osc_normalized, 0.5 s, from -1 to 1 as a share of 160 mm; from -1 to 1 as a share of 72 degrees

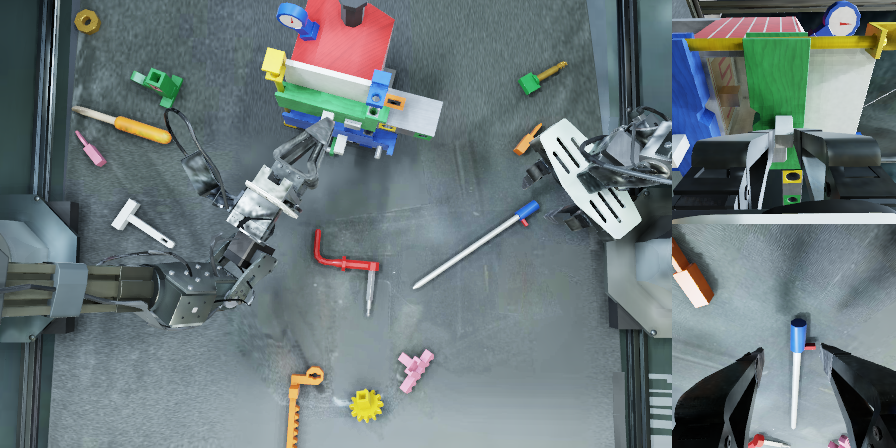R 89 -278 46, -7 13 -99, -82 -57 -2, 43. L 159 17 152, 85 -52 1, -2 -1 100, 13. Camera 2 -2 719, 8 1 -100, -1 -100 -1

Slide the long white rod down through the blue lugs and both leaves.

[-0.001, 0.005, -0.058, 0.001, -0.005, 0.000, -0.39, 0.000, 0.000, 0.000, 0.000, 0.000, 0.000, 1.00]
